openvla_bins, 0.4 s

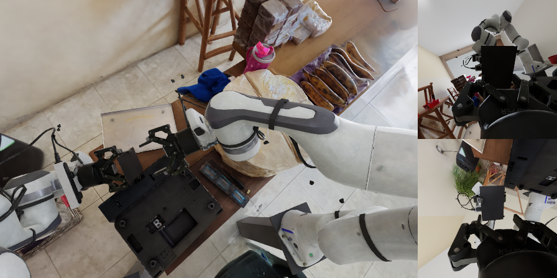R -182 63 599, -91 42 9, 42 89 15, 88. L -236 78 638, 96 -26 -3, 26 95 19, 77. Camera 914, 15 -34 -93

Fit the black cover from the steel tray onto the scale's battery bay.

128 128 128 128 128 128 255 132 128 129 127 133 122 108
